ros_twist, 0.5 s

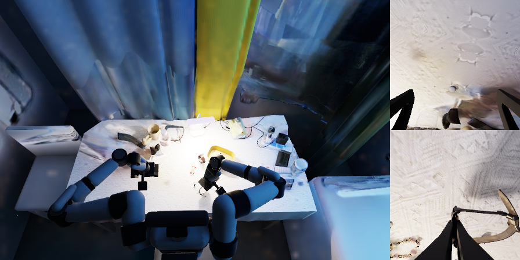R 292 -135 49, -1 0 -100, -65 76 1, 4. L 309 192 171, 0 2 -100, -4 100 2, 89. Camera -138 -41 1267, 55 -2 -83, -2 -100 1

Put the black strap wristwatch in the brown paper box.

right_twist: {linear: {x: 0.040, y: -0.034, z: 0.084}, angular: {x: 0.00, y: 0.00, z: -0.06}}
right_gripper: {position: 0.000}
left_twist: {linear: {x: 0.000, y: 0.000, z: 0.000}, angular: {x: 0.00, y: 0.00, z: 0.00}}
left_gripper: {position: 0.089}
